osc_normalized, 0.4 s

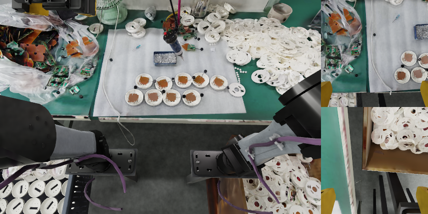R 100 -398 288, -1 0 -100, -100 -5 1, 83. L 279 228 523, 48 -2 -88, -2 -100 1, 93. Camera -85 9 768, 45 1 -89, 2 -100 0

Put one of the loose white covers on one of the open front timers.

[0.220, 0.126, -0.017, 0.001, 0.001, -0.014, -0.79, 0.000, 0.000, 0.000, 0.000, 0.000, 0.000, -1.00]
